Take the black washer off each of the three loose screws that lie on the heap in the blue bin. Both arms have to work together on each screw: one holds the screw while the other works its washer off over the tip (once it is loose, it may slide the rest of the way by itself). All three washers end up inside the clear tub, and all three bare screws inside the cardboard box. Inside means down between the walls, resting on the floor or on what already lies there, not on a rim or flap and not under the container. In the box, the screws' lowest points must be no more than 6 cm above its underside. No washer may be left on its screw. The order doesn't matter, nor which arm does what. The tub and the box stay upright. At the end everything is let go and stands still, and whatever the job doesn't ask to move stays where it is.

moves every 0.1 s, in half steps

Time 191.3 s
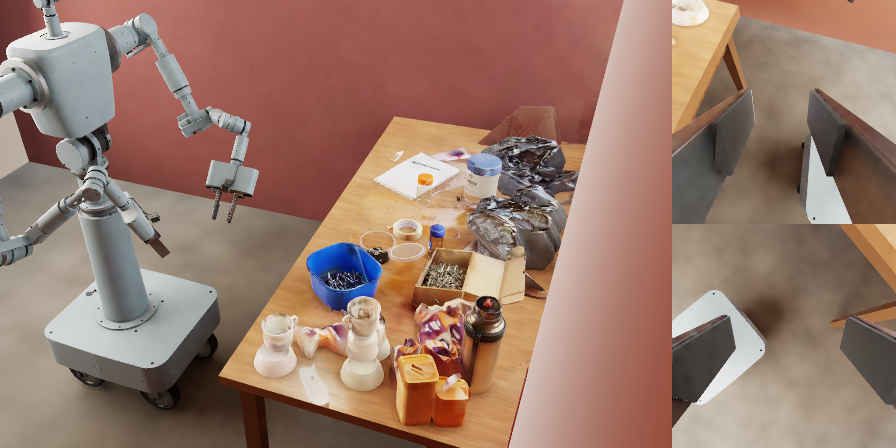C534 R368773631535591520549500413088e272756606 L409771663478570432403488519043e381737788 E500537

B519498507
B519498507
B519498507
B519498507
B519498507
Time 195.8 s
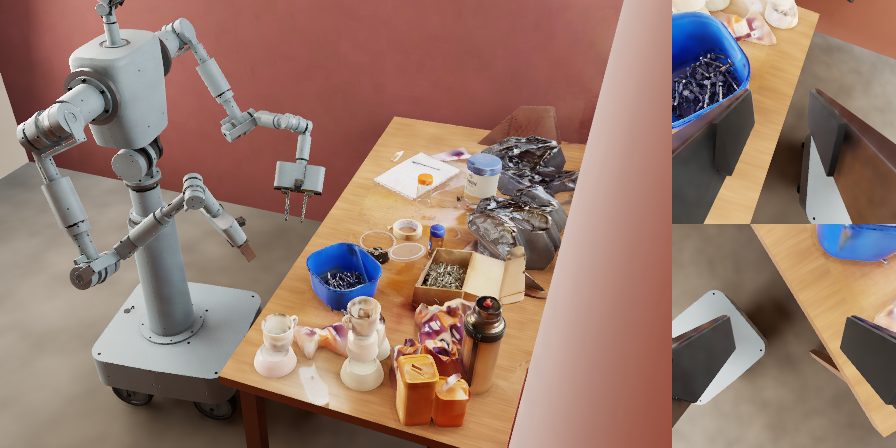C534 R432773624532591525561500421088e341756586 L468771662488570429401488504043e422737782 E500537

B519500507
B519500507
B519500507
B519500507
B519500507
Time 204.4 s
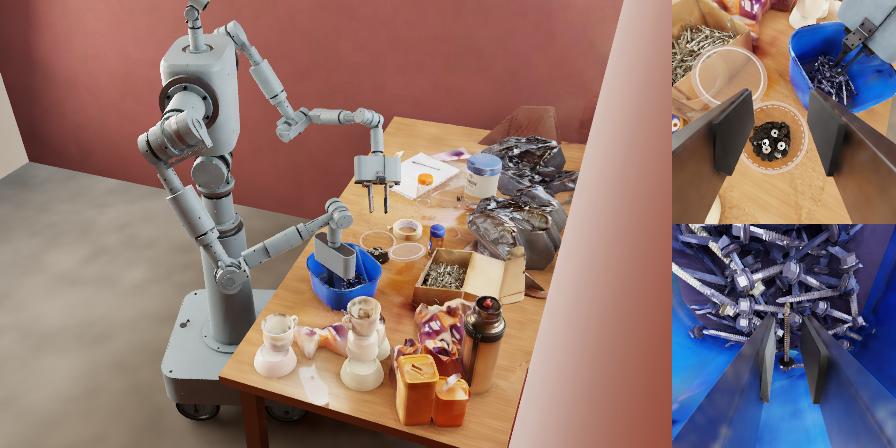C534 R499811621500600500567500426020e427757579 L536771674501570428402488487043e470737784 E500537

R500504500
R500506500
R500508500
R500508500
R500506500
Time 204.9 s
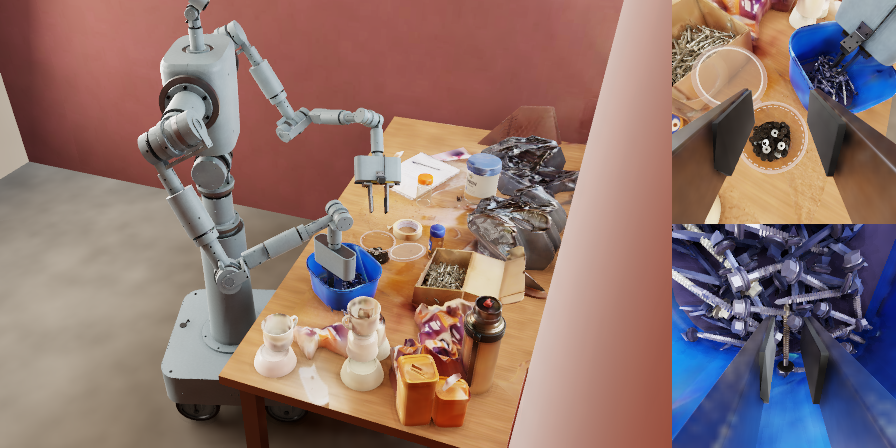C534 R500812621500600499567500426020e427757579 L536771674501570428402488487043e470737784 E500537

R498506498
R500506500
R500500500
R500500500
R500502500
R498498500
R498496500
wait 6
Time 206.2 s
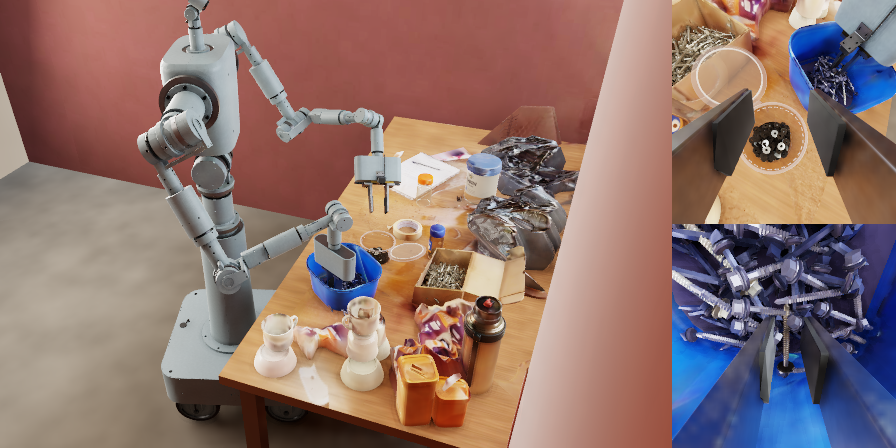C534 R500813621500600500567500426020e426757579 L536771674501570428402488487043e470737784 E500537

R500500498500500500480
R500500500500500500480
hold
hold
hold
R504494500
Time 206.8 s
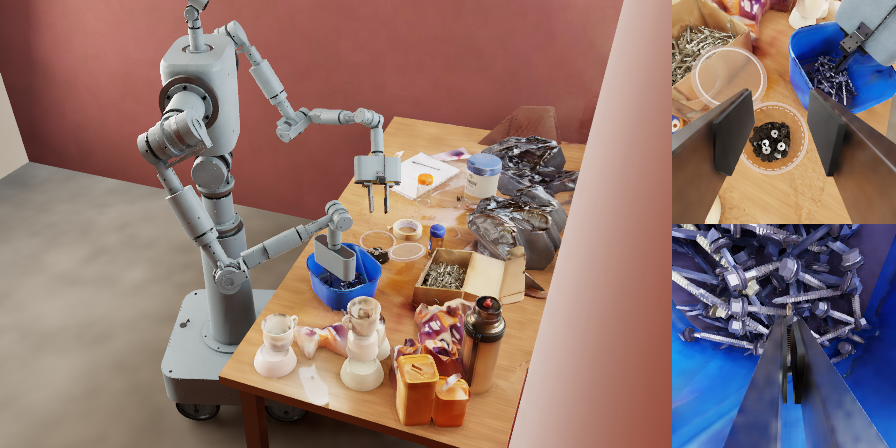C534 R499812620500600499567499426003e427757580 L536771674501570428402488487043e470737784 E500537

R506488502
R516490508
R526492513
R530494515
R531498517
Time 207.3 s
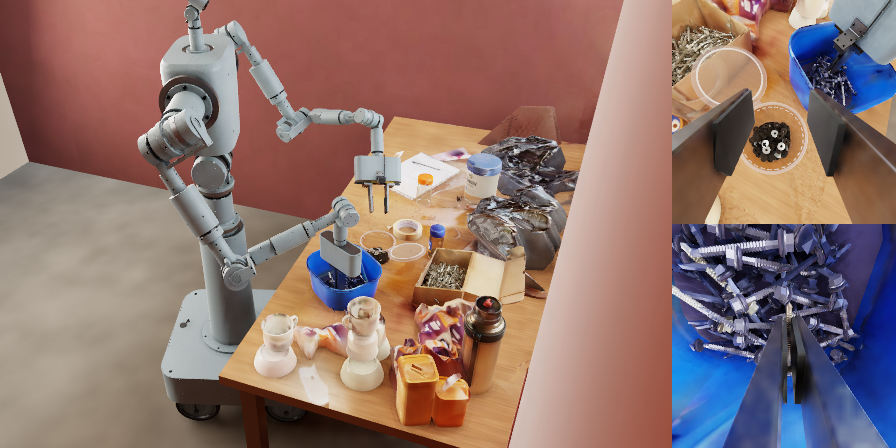C534 R504811623499600499567500426003e431756582 L536771674501570428402488487043e470737784 E500537

R522502511
R514504508
R506502504500500500523
R502500502500500500523
R502500500500500500513
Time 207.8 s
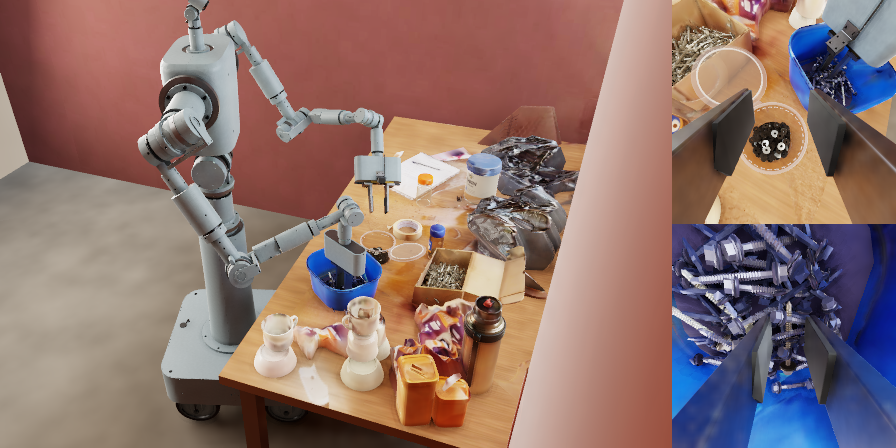C534 R507811624500600499567500426026e433755584 L536771674501570428402488487043e470737784 E500537

hold
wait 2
R488500490
R477500481
R469504471
R463506467
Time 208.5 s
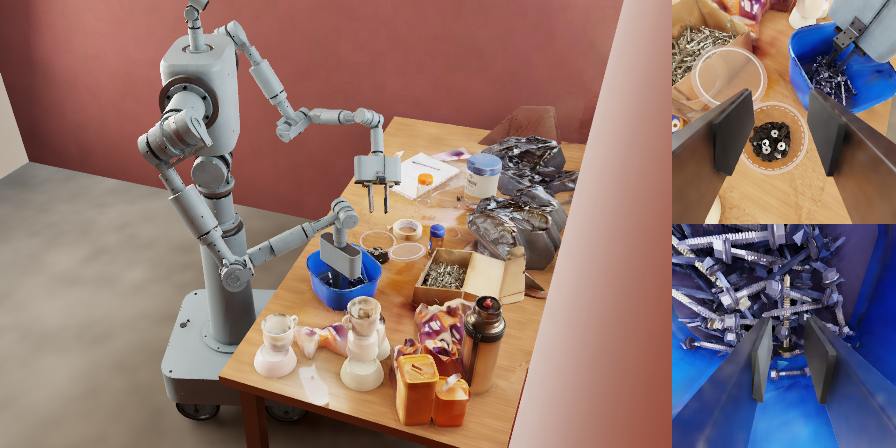C534 R503811620500600499567499426026e430756580 L536771674501570428402488487043e470737784 E500537

R467508471
R475508477
R488506488
R496502496
hold
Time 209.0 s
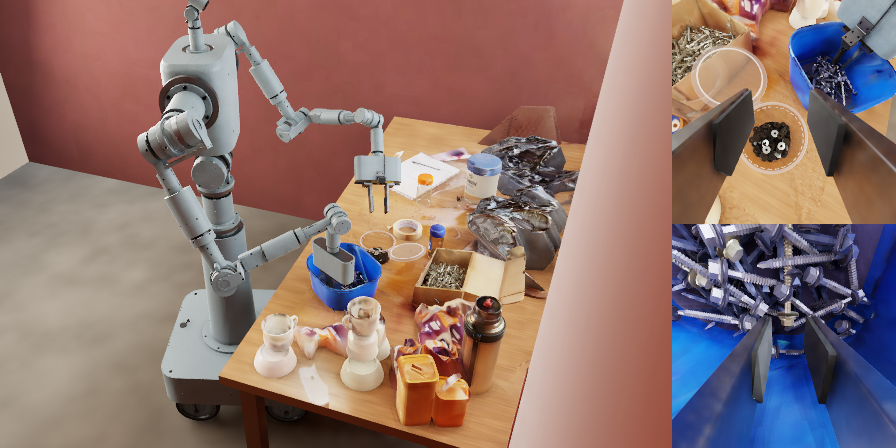C534 R498812616500600499567499426026e425757577 L536771674501570428402488487043e470737784 E500537

hold
R500500500500500500486
R500500500500500500486
R504500504
R508500508
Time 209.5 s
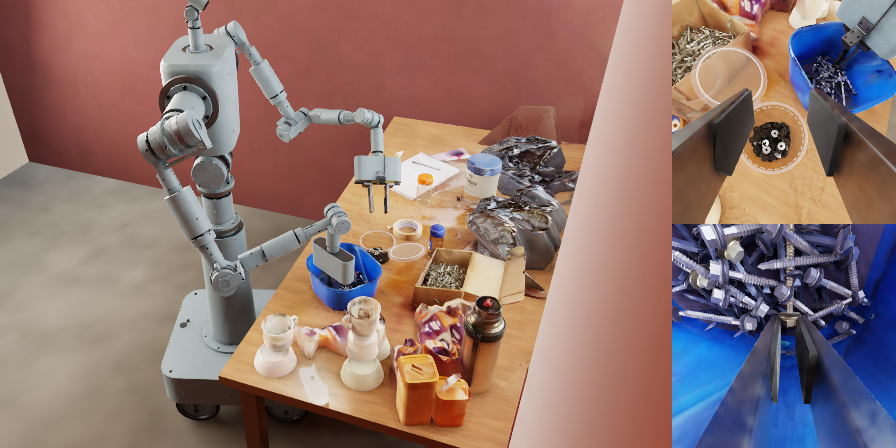C534 R499812617500600499567500426012e425757577 L536771674501570428402488487043e470737784 E500537

R508500508
R506500508
R504500504500500500494
R500500502500500500494
hold
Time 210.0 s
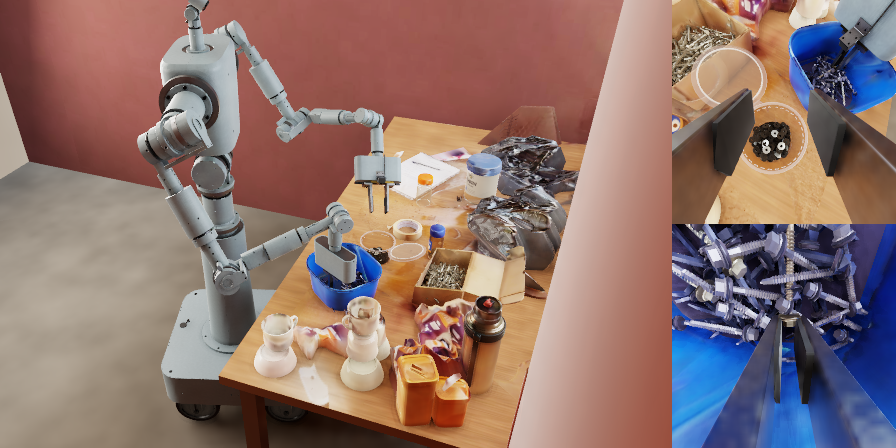C534 R500812618500600499567500426009e426757578 L536771674501570428402488487043e470737784 E500537

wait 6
R502480502
R504460504502498500491
R510462510516484492491
R510470512530472487491
R506476508532468485491 L482500485
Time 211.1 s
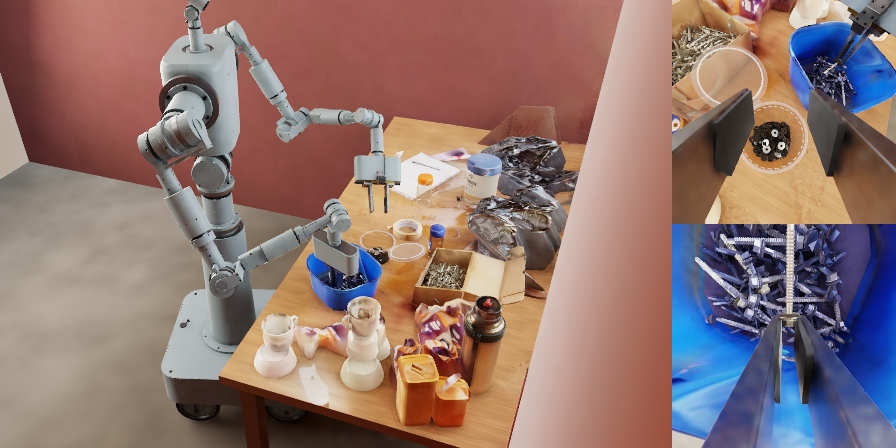C534 R502804621506599515578505438009e424756573 L536771674501570429402488487043e469738784 E500537

R510476514531468481491 L465498469e494506500
R510476514531470479491 L445498454e488510494
R510478512529470479491 L432498444500500500500
R508478514529470477491 L426498438
R510476514529472473491 L426496438500500502500
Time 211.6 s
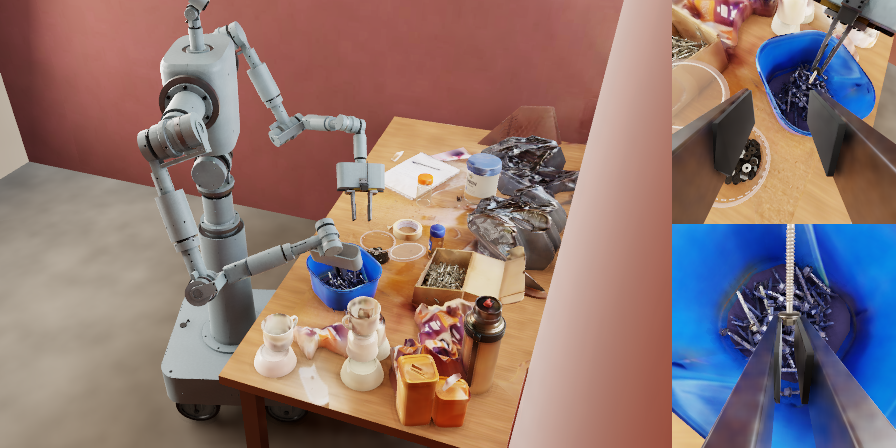C534 R506796626517586547594499467009e414755564 L520770660501570429402487486043e465741779 E500537

R508476512527474471491 L430500436e483510474
R508476514527474471491 L434504434e483508472
R506482512521480477491 L459516447
R506488506515486482491 L481526457
R502494504508494490491 L493538456
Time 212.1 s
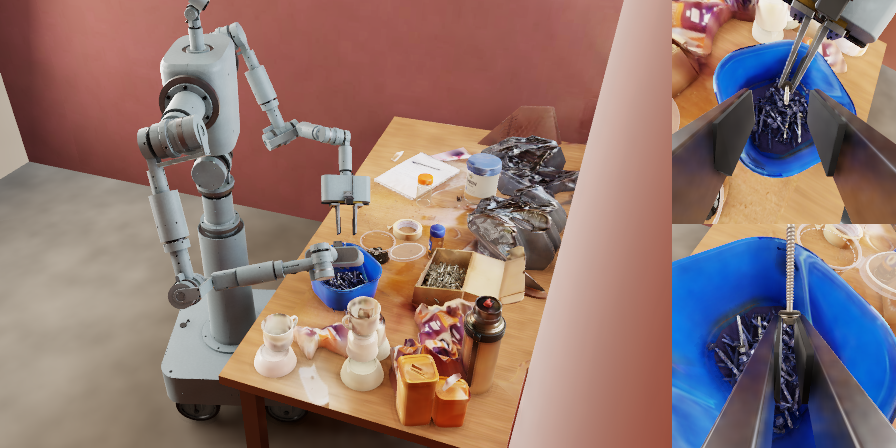C534 R508791630523570567597482484009e406755561 L509774645501570428402487486043e461743771 E500537

L497546452
L499540458
L499534466
L498518482
L498504496
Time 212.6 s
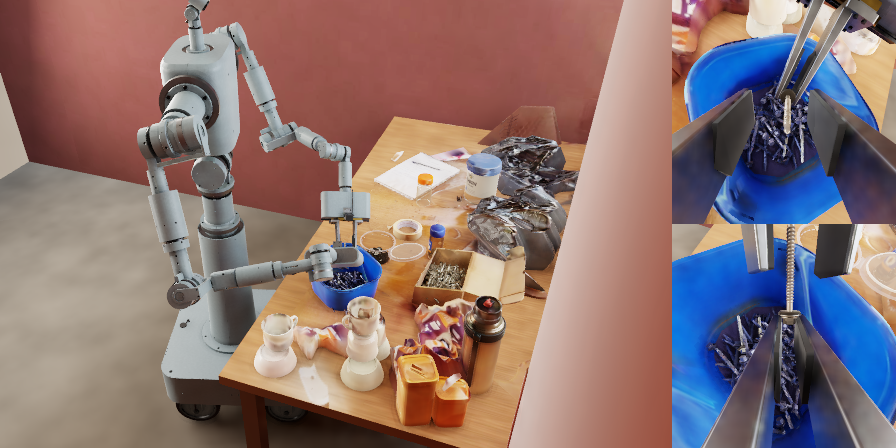C534 R508791630524570567597482484009e406755561 L509783637501570429402486486043e459742764 E500537

hold
hold
L496508490500498500484
L489518480500498500484
L489520478
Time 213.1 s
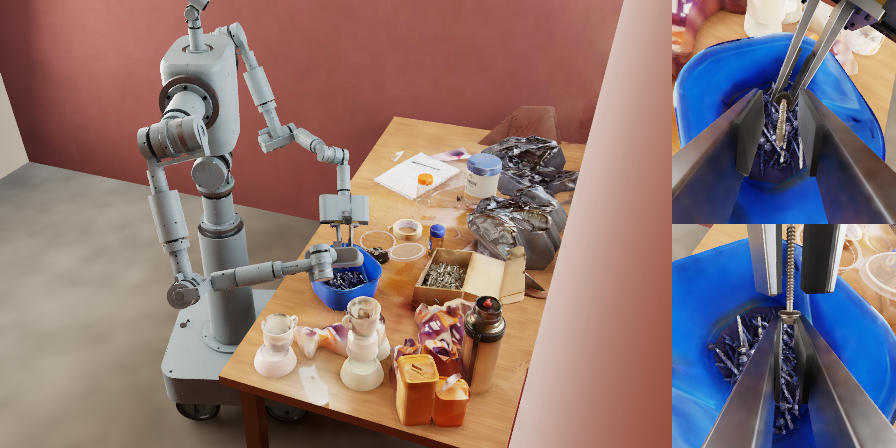C534 R508791630524570567597482484009e406755561 L508785634501570429402487485027e458743763 E500537

L495520480
L498514486
L498508492
L500504494
Le508496504
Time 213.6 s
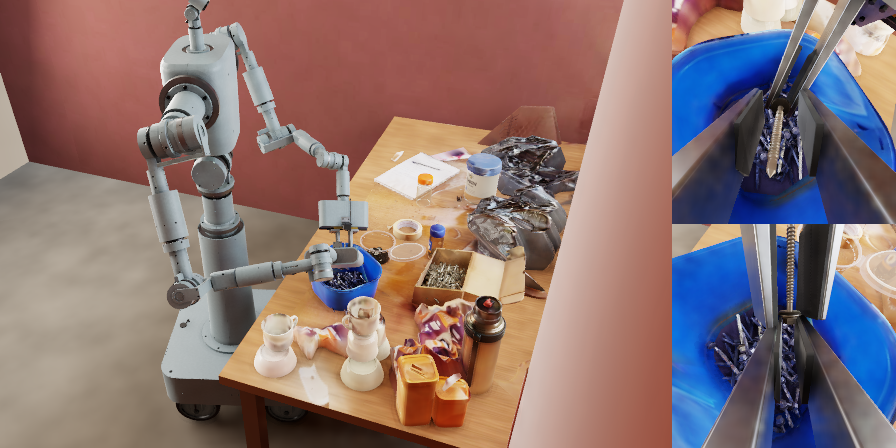C534 R508791630524570567597482484009e406755561 L507788631501570429402487485027e458742760 E500537

L500500500500500500482e508496506
L500500502500500500482
hold
hold
hold
L498500498500500500505
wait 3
L500496506
L500488512
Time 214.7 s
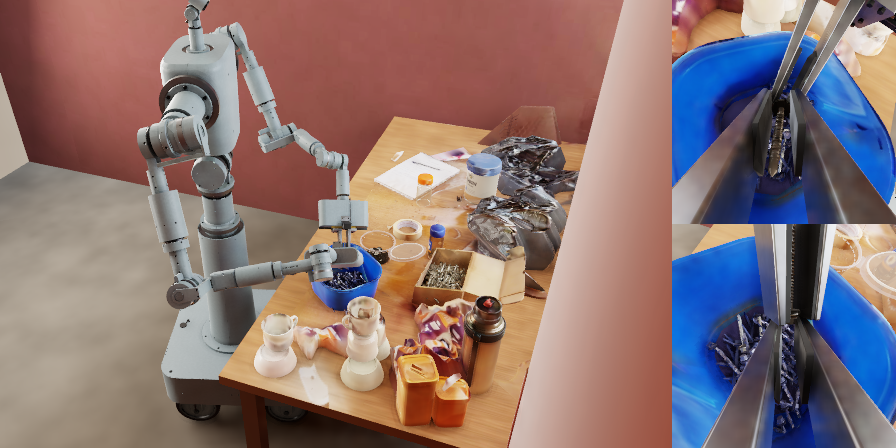C534 R508791630524570567597482484009e405755561 L507787632502570428402487485014e459742762 E500537

L501478522
L501470530
L501466536
L501464538
R500504496 L501466536
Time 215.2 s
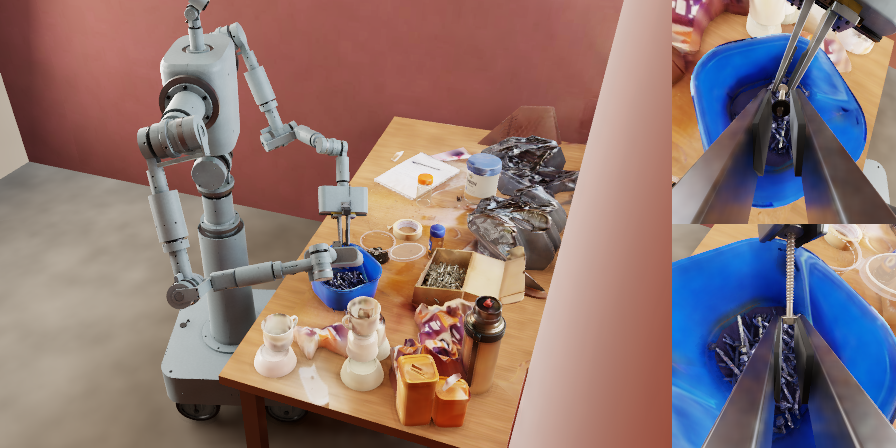C534 R508791630524570567597482484009e406755561 L507779641501570429402487485014e460743769 E500537

R500506494 L501468534
R522488489498510506491 L515490538504500498500
R542468487494522512491 L531512545508500498500
R568452484492532514491 L544522559512498498500
R584446484491540518491 L550528571516498498500
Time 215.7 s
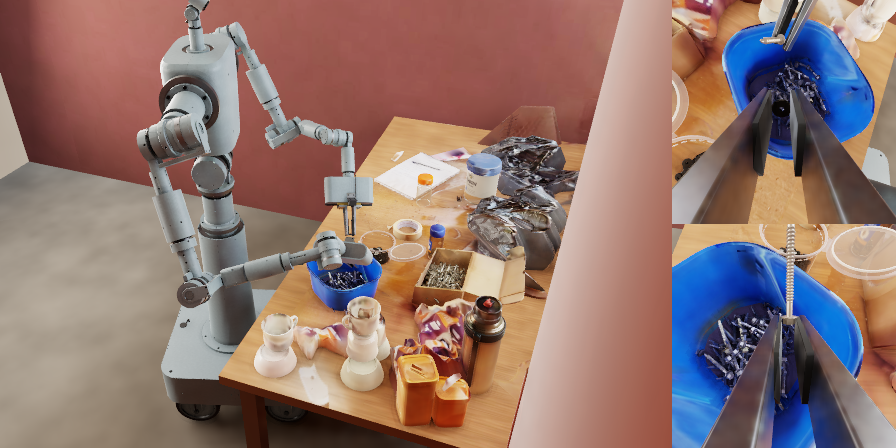C534 R518785625529576558593492464009e415754564 L514779653502575433402489484014e464742776 E500537

R604462491490546516491 L552528572516498498500
R618480498492548514491 L554528572514496498500
R620490502492550514491 L554528572516496496500e513492522
R622492506494552512491 L554528572516498496500e513490520
R620494508496550510491 L552532566514498498500
